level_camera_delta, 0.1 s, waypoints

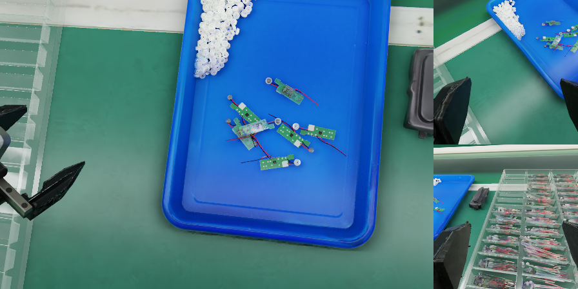R 316 537 -96, -4 26 96, 100 6 2, 80. L -213 546 102, 54 60 59, 74 -2 -67, 80. Camera 711, -8 98 17, 100 8 0

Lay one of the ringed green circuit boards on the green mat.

R498501504500493500491 L508502502500500500491
